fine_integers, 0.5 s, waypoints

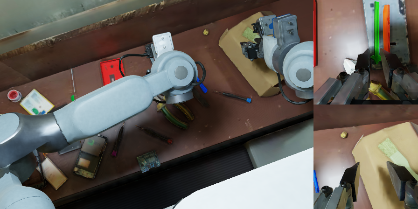R 400 -311 122, 55 -4 -84, -8 -100 0, 39. L 422 -66 50, 33 -3 -94, -10 -100 0, 16. Camera 116 59 1029, 22 -8 -97, -35 -94 0
39960,-31134,12198,29869,-1140,8922,3897,42189,-6601,4982,30796,-1545,5196,1588

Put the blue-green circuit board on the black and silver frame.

39945,-31141,12175,29872,-1155,8923,4014,35638,-3229,6546,31079,-898,3771,6593
